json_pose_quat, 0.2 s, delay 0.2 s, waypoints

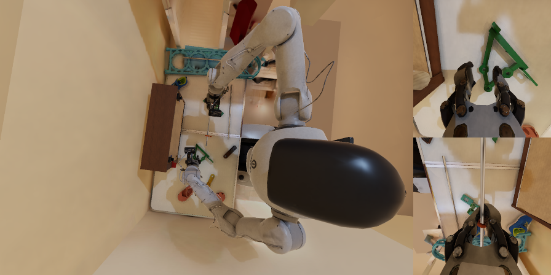R 324 -280 205, 7 41 -91, 100 2 9, 7. L 403 47 45, 7 -41 -91, -99 -14 -1, 41. Camera 323 -55 1189, 1 -4 -100, -99 -12 0
{"right": {"position": [0.324, -0.280, 0.205], "rotation": [0.118, -0.678, -0.703, -0.177], "gripper": 0.007}, "left": {"position": [0.403, 0.047, 0.045], "rotation": [0.135, 0.739, -0.640, 0.162], "gripper": 0.041}}

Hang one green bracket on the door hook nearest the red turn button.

{"right": {"position": [0.324, -0.280, 0.206], "rotation": [0.119, -0.678, -0.703, -0.178], "gripper": 0.000}, "left": {"position": [0.400, 0.046, 0.016], "rotation": [0.137, 0.740, -0.640, 0.157], "gripper": 0.039}}
